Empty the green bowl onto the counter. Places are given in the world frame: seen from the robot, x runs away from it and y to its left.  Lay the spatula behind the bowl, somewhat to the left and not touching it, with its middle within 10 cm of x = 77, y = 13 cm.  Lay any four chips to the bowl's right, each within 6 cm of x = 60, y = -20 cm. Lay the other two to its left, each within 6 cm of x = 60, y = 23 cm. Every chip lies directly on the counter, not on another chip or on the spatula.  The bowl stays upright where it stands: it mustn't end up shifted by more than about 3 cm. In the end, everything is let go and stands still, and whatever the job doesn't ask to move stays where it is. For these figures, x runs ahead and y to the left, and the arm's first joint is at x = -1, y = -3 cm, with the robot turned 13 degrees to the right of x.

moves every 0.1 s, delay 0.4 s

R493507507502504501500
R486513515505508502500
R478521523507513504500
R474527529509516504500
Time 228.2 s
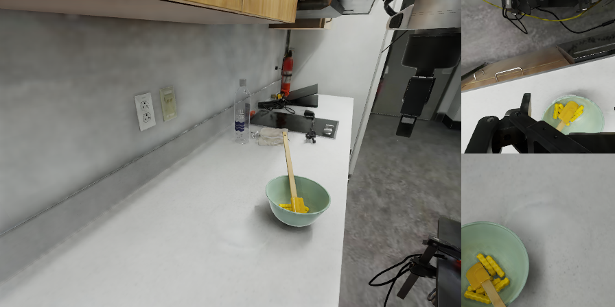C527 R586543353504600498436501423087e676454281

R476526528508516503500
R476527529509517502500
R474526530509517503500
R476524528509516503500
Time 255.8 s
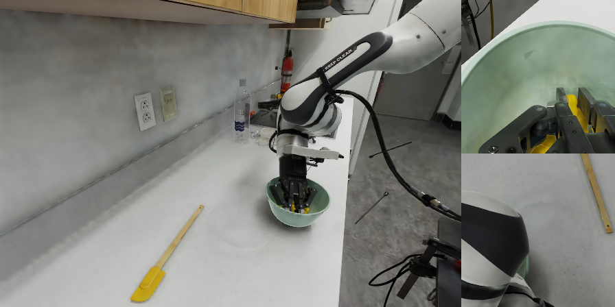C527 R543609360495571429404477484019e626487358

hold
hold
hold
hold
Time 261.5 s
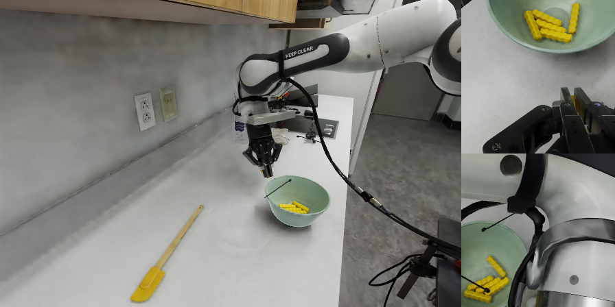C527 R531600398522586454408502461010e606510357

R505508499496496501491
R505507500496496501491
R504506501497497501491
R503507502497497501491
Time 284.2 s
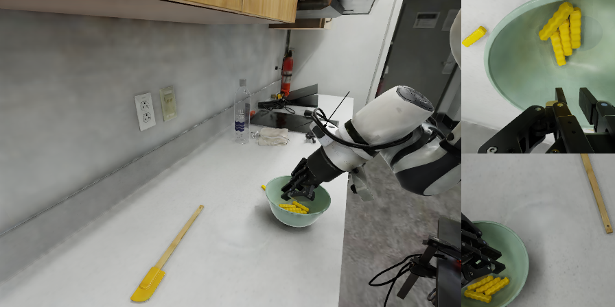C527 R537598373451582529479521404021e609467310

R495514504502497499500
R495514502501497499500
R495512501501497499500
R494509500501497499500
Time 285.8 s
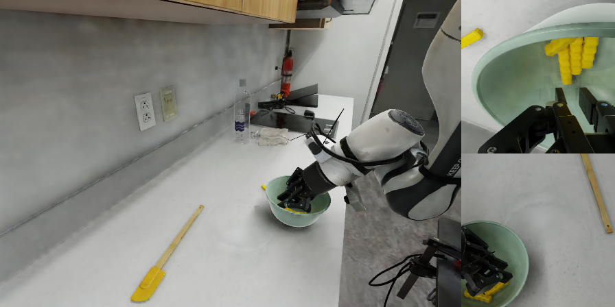C527 R536606376449580531486528405021e602474313

hold
hold
R499501500
R498503502
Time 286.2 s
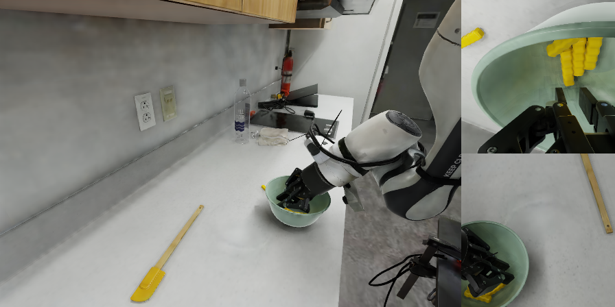C527 R536606376449580531487528405021e601474313

R498504502
R499506502
R499507502
R500507502
R500506503
R500505503
R501504502
R501504500
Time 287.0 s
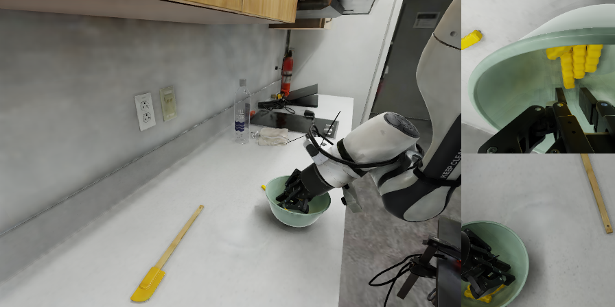C527 R535608377449581531486527405021e601475315

R501503499
R501502499
R502501499
R502501499
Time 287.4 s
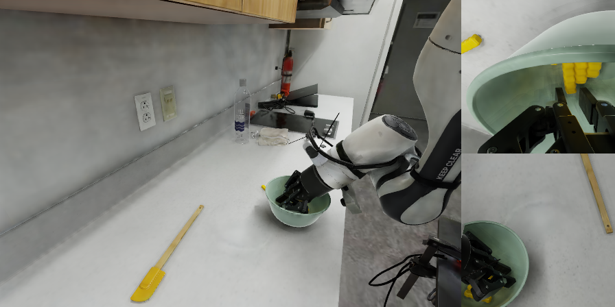C527 R535609377449581531486527405021e601475317

R502500499
R502500499
R503500499
R503500499
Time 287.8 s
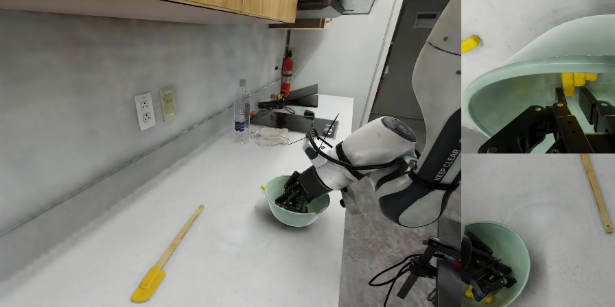C527 R535610377449580531486527405021e601476318

R502500499
hold
hold
hold
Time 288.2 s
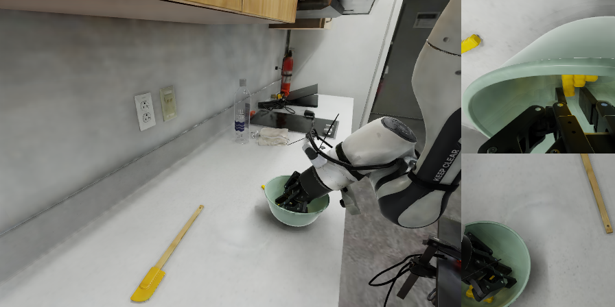C527 R535610377449580531486528405021e601476318

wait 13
R500500500500500500486
R500500500500500500486
R500500500500500500490
hold
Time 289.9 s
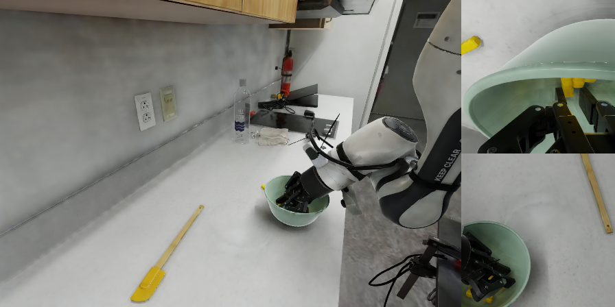C527 R536610377449580531486528405021e601475318

hold
hold
hold
hold
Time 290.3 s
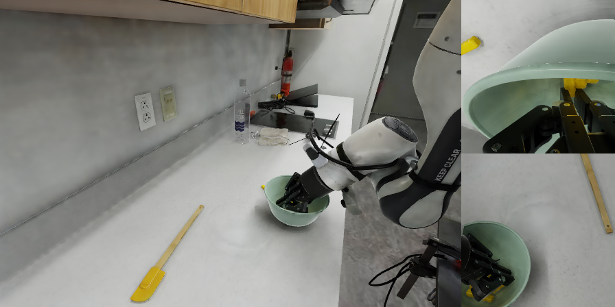C527 R536610377449580531486528405011e601475318

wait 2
R501498500500500500490
R501496499500500500490
R502493499500500500490
R503490498
R504481496497500497490e531476507
R505474495493499494490e550466514
R505464493488498489490
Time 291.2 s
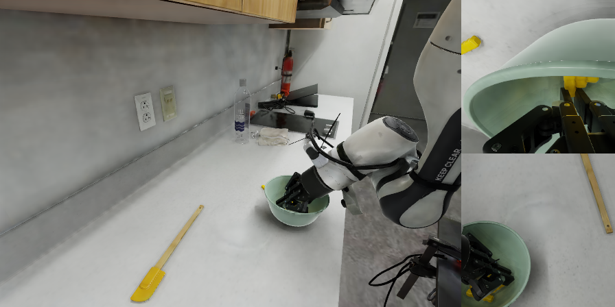C527 R536609377449580531486528405011e602475318

R507470495489499489490
R508473502491501491490e573476538
R506476508494502492490e564485533
R503479508496502494490e552490525
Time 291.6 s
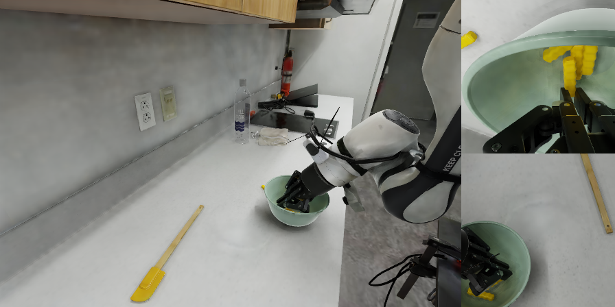C527 R536606374451583526488523404010e608471321

R500482504494501493490e547495524
R499479502493500492490e546496521
R499475501489500490490e547498519
R498478500489500492490e537499516
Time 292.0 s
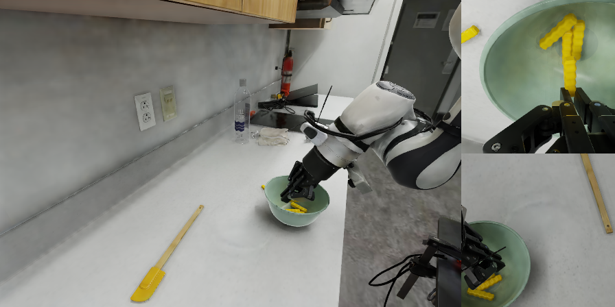C527 R538599373456588518491516402010e627463329

R496476498488499493490e532501515
R493476497488499494490
R491483499490500497490
R489489502493501500490
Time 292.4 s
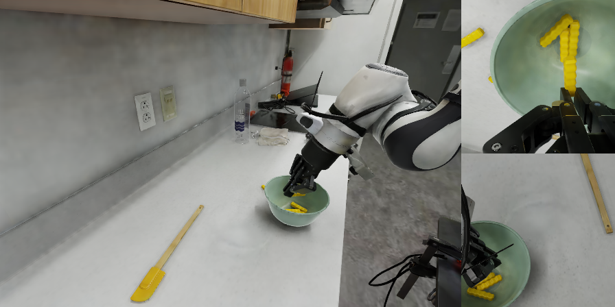C527 R539594372464592513492511401010e639461333

R489494504495501501490
R490496504496501502490
R490495505497502502490
R490495506497502502490
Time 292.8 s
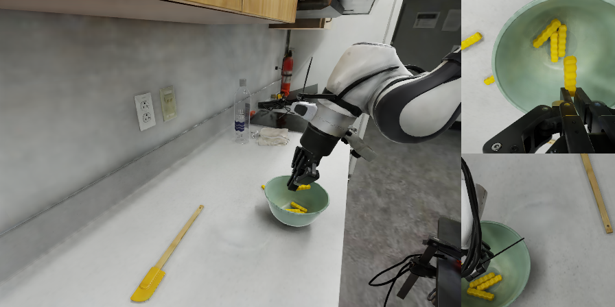C527 R540589370472596505495504400010e645460333

R491495505498502501490
R494497503
R496499501
hold
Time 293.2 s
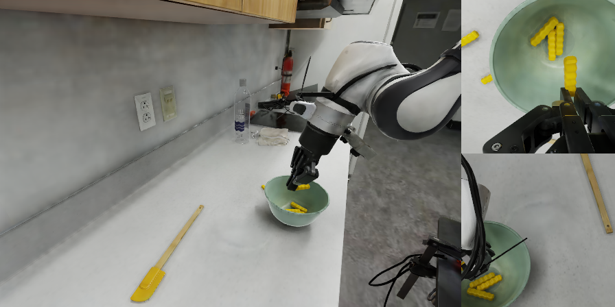C527 R540588370471596503495502400010e646460335

hold
hold
hold
hold
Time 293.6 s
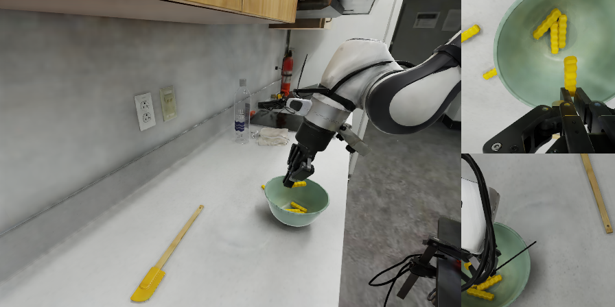C527 R538587372470595502494500400010e647461337

hold
R502500501
R502500502
R502500502
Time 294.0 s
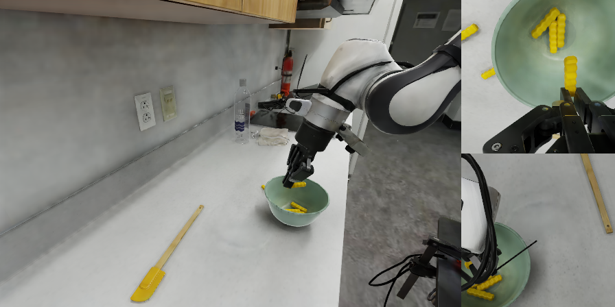C527 R537587371470595501495500400010e647462337

R502500502
R502500502
R502499502
hold
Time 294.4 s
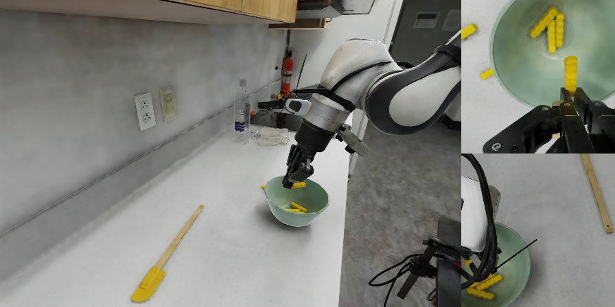C527 R537587371470595501494499400010e647462337

hold
hold
hold
hold
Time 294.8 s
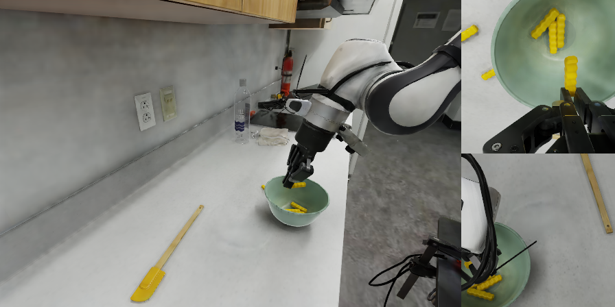C527 R538587371470595502494500400010e647461337

R501501498
R500501498
R498501511499505500491
R494500524499511500491
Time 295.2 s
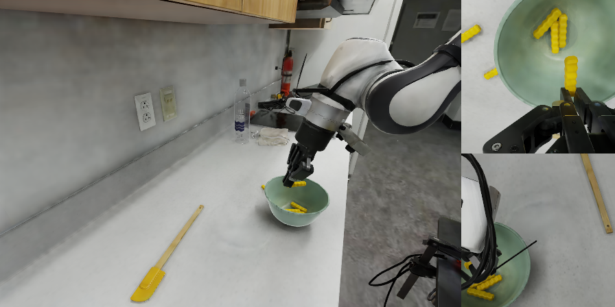C527 R538587372471596502494501400010e646461337

R490499538499517500491
R487498547499520499491
R487498540499517499491
R486501540499519499491
R485504541498521499491
R488507531497516499491
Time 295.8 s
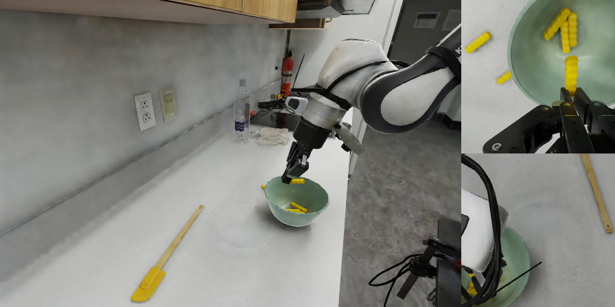C527 R538587378471596505482500402010e645462337

R487510532497518499491
R487513535496521499491
R487516538496524499491
R487518538496526499491
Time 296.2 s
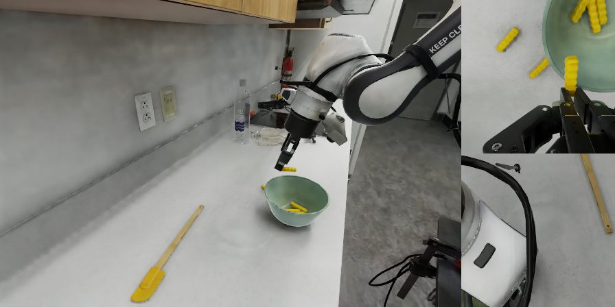C527 R535585391474596512462502408010e640463338

R487525540496523499491
R487531542496520499491
R487536543496517499491
R490549531496517498491
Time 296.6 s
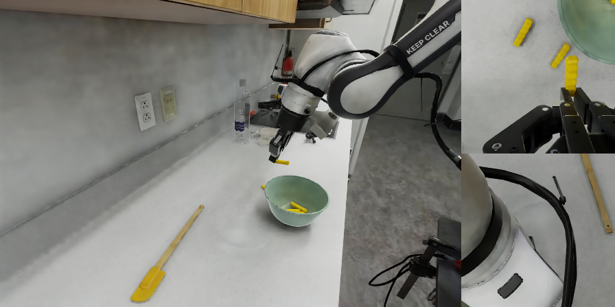C527 R533584401478596517442501419010e636466341

R493556517496517498491
R496559505497516498491e471530516
R497549499497511498491e476524511
R497541498498509499491
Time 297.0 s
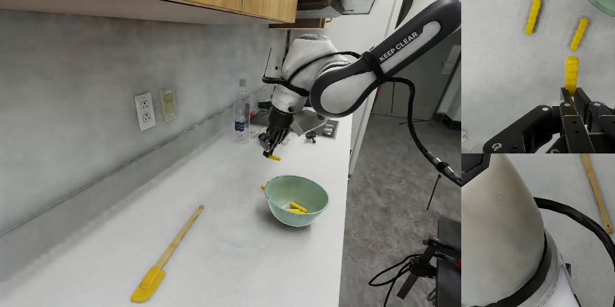C527 R530587412482596520426500433010e631471345

R498536499499507500491
R500534500499506500491
R501534500499504500491
R500533499498503500491
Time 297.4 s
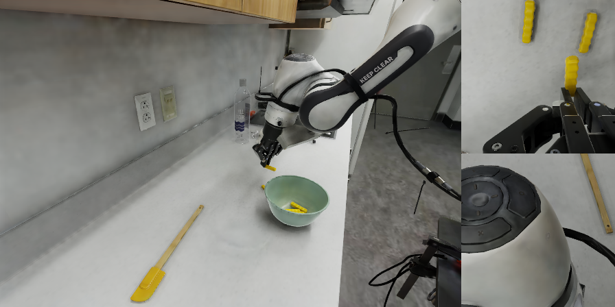C527 R529599414487597521416500446010e625477349

R500530499
R499529500
R499529500
R499530500
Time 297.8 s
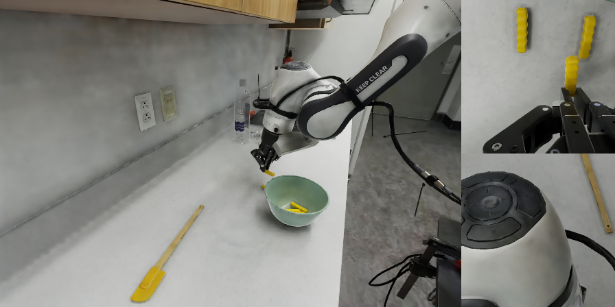C527 R529603414489597522412501452010e622479348

R499530499
R499527499
R499525499
R500522499
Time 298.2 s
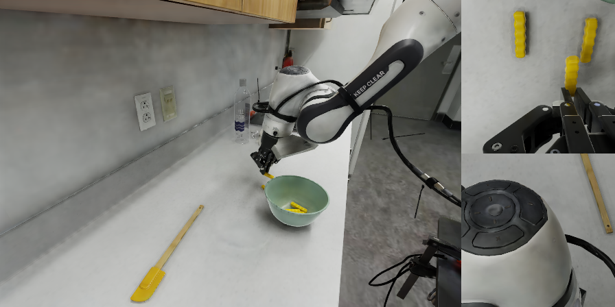C527 R530605414489597522412500453010e621480349

R500521499
R500521499
R500521499
R500519499499500500514
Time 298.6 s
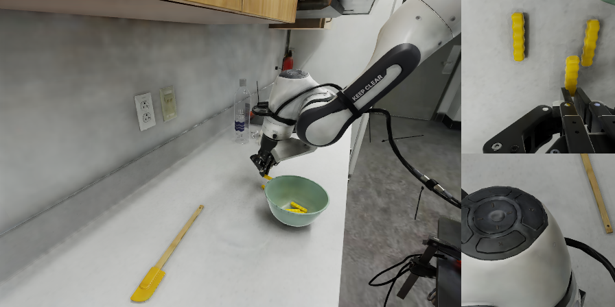C527 R529607414489597522412500453010e621481350

R499514500499500500509
R499507501500500500508
hold
R499497501
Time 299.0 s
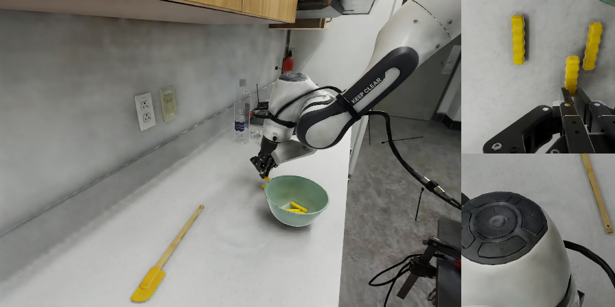C527 R530610414489597521412500453010e620482351

R500496500
R502497499
R503498499
R503498499
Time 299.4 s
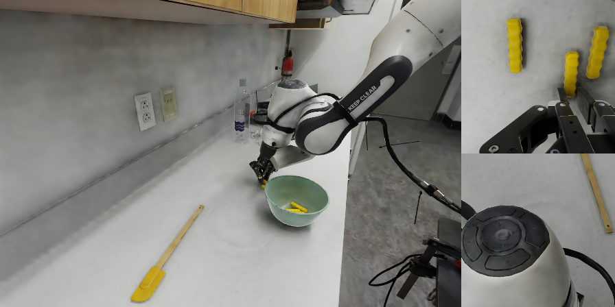C527 R529613414489597520412500453017e619484352

R503498499
R503498498
R503498498
R503498498
R503498498
R503499498
R503500498
R503500498
R502500499
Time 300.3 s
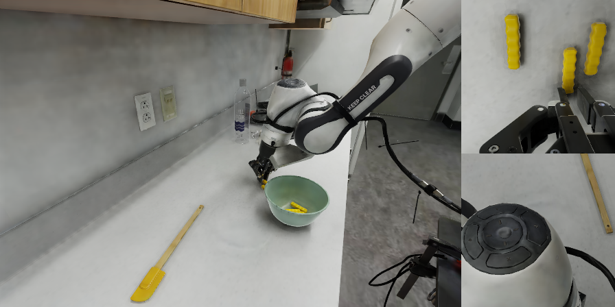C527 R529613414488597521412500453017e619484352

hold
hold
hold
hold
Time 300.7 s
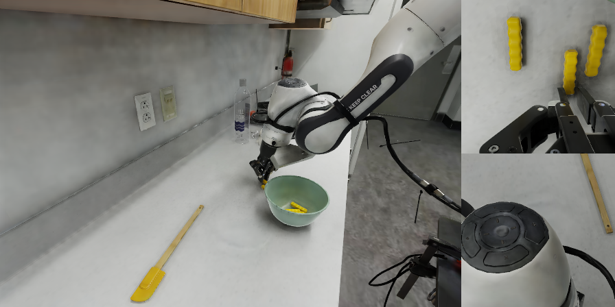C527 R529612414489597521412500453017e619484352

R501487498500499499500
R502473496501498499500
R506455485504495496500
R511441475507491494500
R517437462509488492500
R523438453511486491500
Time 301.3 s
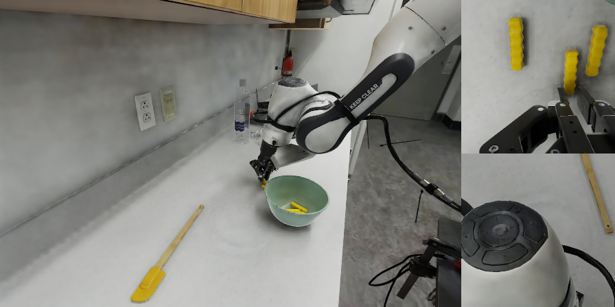C527 R529611414489597521412500453017e620482350

R527451450510487491500
R529464450509488492500
R528473453509490493500
R527484454509490493500
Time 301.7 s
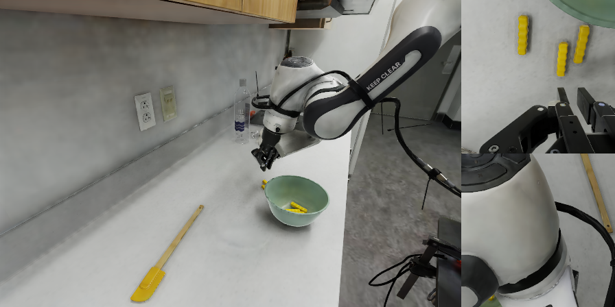C527 R530596409491596528415508447017e623473342

R525492453509489493500
R521496455509490494500
R515512464506493496500
R510526474503495498500
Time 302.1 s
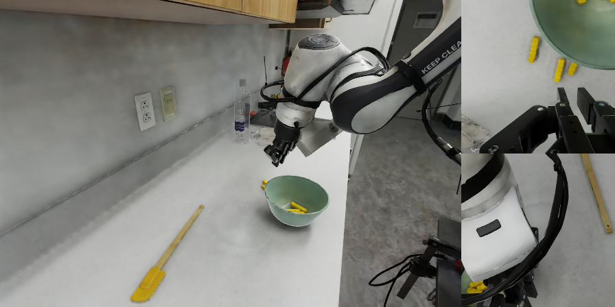C527 R537585395495593537423520439017e629462328

R505536482
R500541490
R493541494498498502500
R489538497497498502500
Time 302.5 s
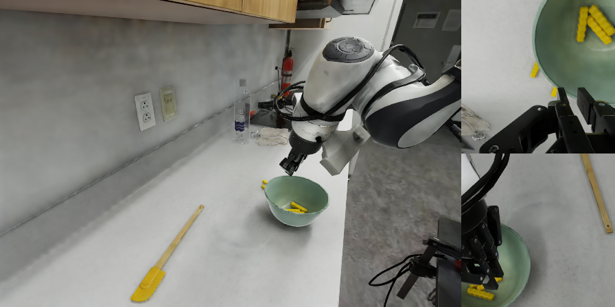C527 R544585383498589545430530435017e632457319

R487533497497499502500
R484526498497498502500
R483521500498498503500
R483518501498498503500
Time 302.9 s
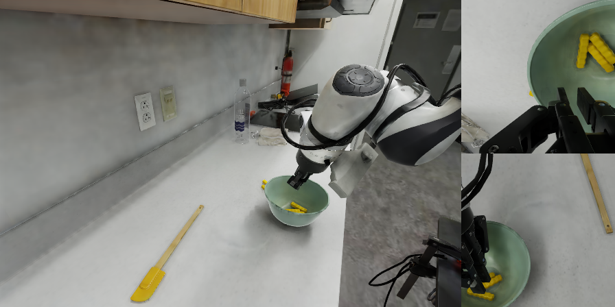C527 R548594380499588547431533436017e630459321

R484517501498498503500
R485517501497498502500
R485517500497498502500
R485517500497498502500
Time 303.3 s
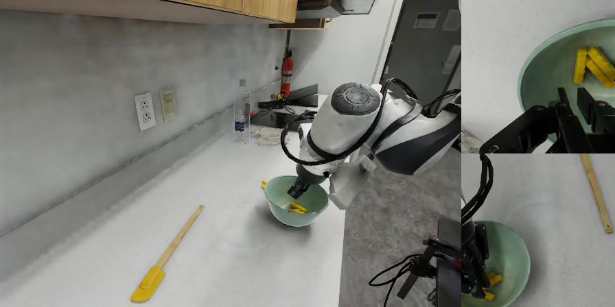C527 R549600380499589547431533436017e627461325

R484514500497498503500
R484512499498498503500
R484509499498498502500e489508506
R484508499498498502500
